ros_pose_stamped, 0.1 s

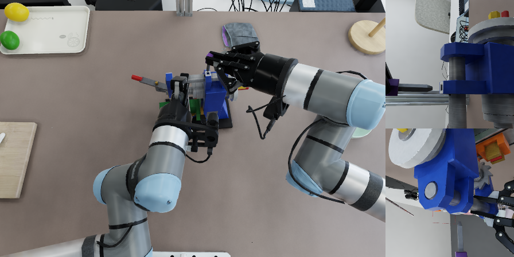R 542 -68 314, 51 79 -34, -84 54 2, 13. L 535 -5 231, 93 -16 -32, -33 -3 -94, 20. Camera 211 -16 774, 34 -2 -94, 0 -100 1
right_pose: {position: {x: 0.5417, y: -0.0684, z: 0.3135}, orientation: {x: -0.387, y: 0.721, z: 0.280, w: 0.501}}
right_gripper: {position: 0.0126}
left_pose: {position: {x: 0.5353, y: -0.0046, z: 0.2312}, orientation: {x: -0.549, y: 0.598, z: -0.460, w: 0.359}}
left_gripper: {position: 0.0203}

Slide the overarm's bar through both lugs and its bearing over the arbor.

right_pose: {position: {x: 0.5418, y: -0.0682, z: 0.3136}, orientation: {x: -0.387, y: 0.721, z: 0.280, w: 0.501}}
right_gripper: {position: 0.0002}
left_pose: {position: {x: 0.5361, y: -0.0075, z: 0.2312}, orientation: {x: -0.549, y: 0.599, z: -0.460, w: 0.359}}
left_gripper: {position: 0.0000}
